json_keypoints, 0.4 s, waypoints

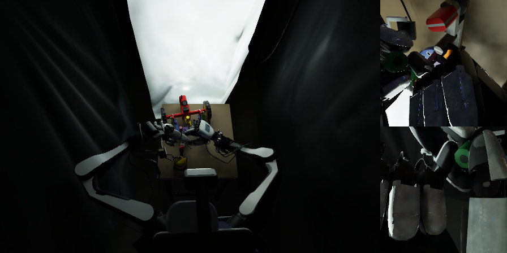R 398 58 136, -62 78 4, -56 -40 -72, 18, tips 49 90 59, 51 47 65, 27 74 -2, 39 71 -18, 48 69 -36. L 396 55 139, 12 -96 -24, 52 27 -81, 31, tips 33 -107 65, 36 -42 72, 25 -74 9, 40 -72 -4, 57 -69 -15. Camera -100 38 1163, 49 -1 -87, 1 -100 1
{"right": {"points": [472.0, -35.6, 131.6, 408.0, 66.0, 150.1, 387.0, 50.8, 122.8], "thumb": [48.8, 89.5, 59.2], "index": [50.8, 46.9, 65.0], "middle": [27.2, 73.7, -2.4], "ring": [39.0, 71.2, -18.0], "little": [48.0, 68.8, -36.1]}, "left": {"points": [381.9, 170.5, 167.7, 409.5, 61.9, 118.1, 383.2, 48.2, 159.1], "thumb": [32.6, -107.0, 64.7], "index": [36.0, -41.6, 72.2], "middle": [25.2, -74.0, 8.7], "ring": [40.4, -72.3, -4.4], "little": [57.0, -69.2, -15.4]}}

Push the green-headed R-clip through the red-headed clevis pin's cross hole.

{"right": {"points": [471.7, -36.1, 132.6, 403.4, 62.5, 143.9, 392.3, 54.4, 129.4], "thumb": [48.8, 89.6, 59.2], "index": [50.8, 46.7, 65.1], "ring": [39.1, 71.2, -17.9], "little": [47.8, 68.7, -36.2]}, "left": {"points": [382.1, 170.7, 167.0, 401.5, 57.9, 129.6, 391.0, 52.5, 145.8], "thumb": [33.2, -100.1, 63.6], "index": [35.9, -45.5, 71.1]}}
